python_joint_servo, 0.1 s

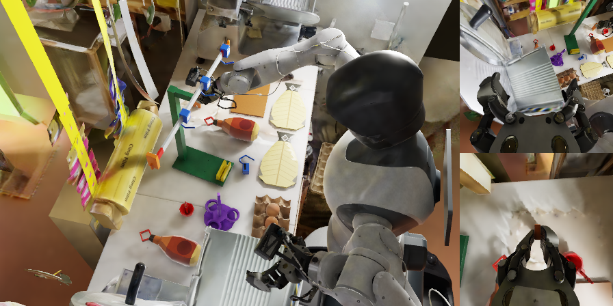R joints 16 -39 -22 -81 15 28 27, 638 -327 49, 71 0 -71, 0 -100 0, 12. L joints -12 34 -55 -130 -41 7 -77, 254 348 399, 78 -22 -58, -26 -97 2, 121. Camera 239 700 1335, 14 -53 -84, -97 -26 1
right.servo_j([0.281, -0.681, -0.389, -1.418, 0.256, 0.485, 0.473])
right.gripper.move(0.012)
left.servo_j([-0.218, 0.594, -0.954, -2.270, -0.717, 0.117, -1.335])
left.gripper.move(0.121)

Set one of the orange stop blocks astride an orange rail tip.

right.servo_j([0.300, -0.677, -0.388, -1.424, 0.255, 0.491, 0.500])
right.gripper.move(0.000)
